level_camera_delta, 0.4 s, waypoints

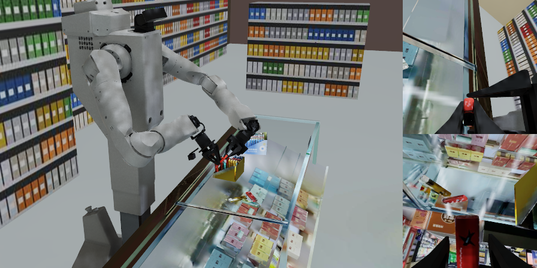R 76 760 1718, 58 76 -27, 24 16 96, 40. L 112 733 1715, -60 40 -70, -73 -62 28, 10. Camera 891, 0 34 94, 100 0 0

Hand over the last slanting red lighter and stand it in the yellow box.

R483481499500500500501 L502496500500500500490
